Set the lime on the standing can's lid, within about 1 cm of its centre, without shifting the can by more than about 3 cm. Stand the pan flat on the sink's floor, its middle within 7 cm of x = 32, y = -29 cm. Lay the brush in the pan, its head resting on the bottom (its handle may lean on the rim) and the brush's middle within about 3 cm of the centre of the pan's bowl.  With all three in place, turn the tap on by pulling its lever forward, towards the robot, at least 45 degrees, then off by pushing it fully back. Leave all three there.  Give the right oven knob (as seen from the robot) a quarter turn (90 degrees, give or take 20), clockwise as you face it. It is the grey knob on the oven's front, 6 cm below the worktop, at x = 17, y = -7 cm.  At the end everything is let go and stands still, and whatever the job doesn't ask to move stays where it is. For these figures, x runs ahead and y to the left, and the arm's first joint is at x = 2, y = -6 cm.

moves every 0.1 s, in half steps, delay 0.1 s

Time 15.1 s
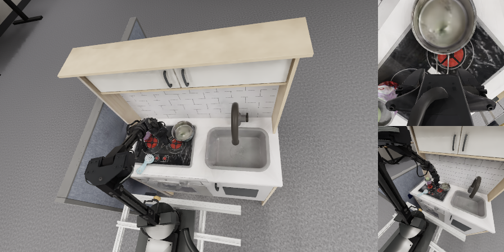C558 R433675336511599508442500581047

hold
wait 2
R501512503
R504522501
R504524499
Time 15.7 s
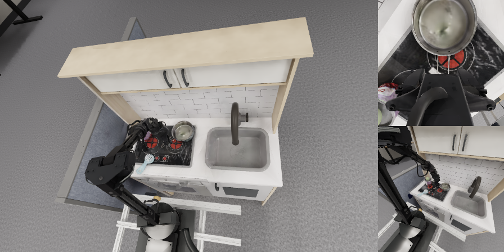C558 R433676337511599509442499582047

R503520499
R501518498
R503518499
R503518497
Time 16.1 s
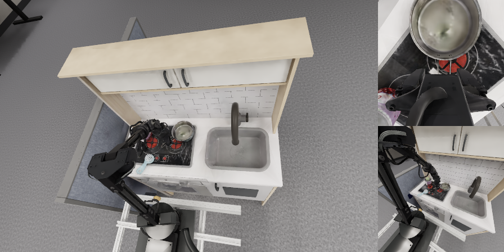C558 R433679338511599509442499582047

R501518496
R501514496
R501508496498500499460
R501504498498498499460
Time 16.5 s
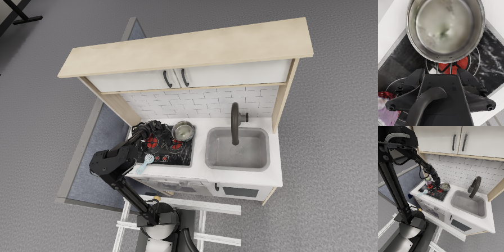C558 R434681338511599509443499582040

R501502496498498499468
R499502497498498499479
R499502497498500499479
R499502496498500499479
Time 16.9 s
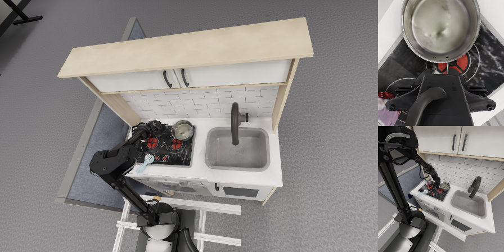C558 R434681338511599509443499582022

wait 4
R510484497
R518466496500504500490
R544468490500510500490
R564470492504514501490
R563478490502514501490
